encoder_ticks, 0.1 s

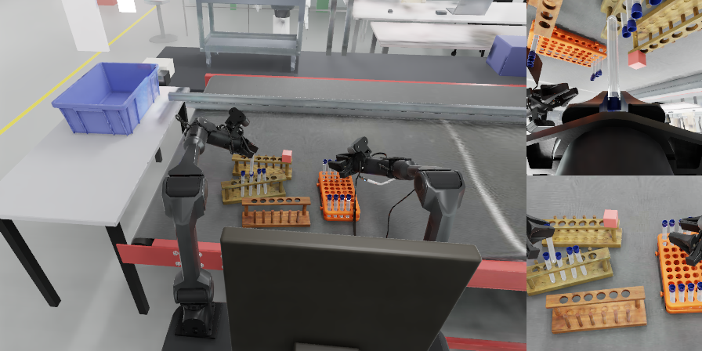R joints -1 102 -65 -83 -46 58, 466 -145 175, 63 71 -32, -75 66 -1, 31. L joints 1 100 -92 -51 61 72, 438 149 254, 44 -68 -58, 84 55 -1, 14. Camera -548 135 927, 78 -2 -63, -2 -100 0
2040,3213,1308,1106,1527,2713,31,2063,3184,1005,1467,2745,2867,14

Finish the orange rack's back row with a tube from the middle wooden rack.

2103,3174,1339,1143,1581,2727,32,1992,3219,968,1484,2682,2818,9
